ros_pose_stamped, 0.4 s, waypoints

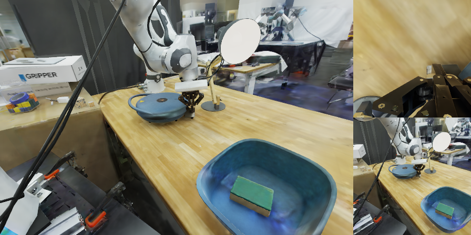R 700 -72 69, 11 -3 -99, -47 88 -8, 0. Camera 65 -417 423, 72 51 -48, 55 -84 -6
pose: {position: {x: 0.6995, y: -0.0721, z: 0.0688}, orientation: {x: -0.246, y: 0.968, z: -0.029, w: 0.047}}
gripper: {position: 0.0000}

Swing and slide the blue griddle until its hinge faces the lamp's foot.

pose: {position: {x: 0.7148, y: -0.0637, z: 0.0707}, orientation: {x: -0.267, y: 0.961, z: -0.036, w: 0.061}}
gripper: {position: 0.0004}
